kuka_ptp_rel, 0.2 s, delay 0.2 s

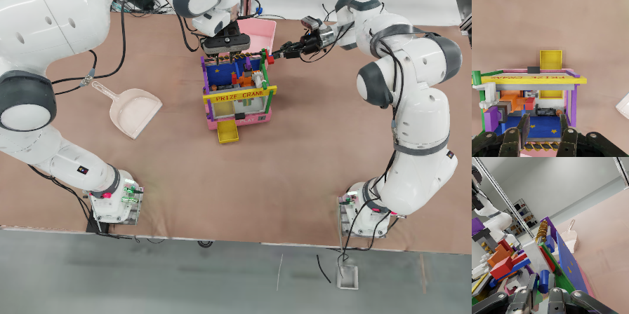R joints 42 37 -35 -104 95 79 -105, 526 -120 253, -31 94 -17, 84 19 -50, 14. L joints -24 3 -31 -96 2 98 113, 352 75 419, -1 2 -100, -23 97 2, 36. Camera -207 10 1090, 32 1 -95, 5 -100 1

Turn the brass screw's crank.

R: PTP_REL {A1 -0.22, A2 -0.09, A3 0.00, A4 0.62, A5 0.06, A6 -0.25, A7 0.89}
R: GRIP(0.5)
L: PTP_REL {A1 0.00, A2 -0.01, A3 -0.05, A4 -0.02, A5 0.00, A6 0.00, A7 -0.08}
L: GRIP(36.1)
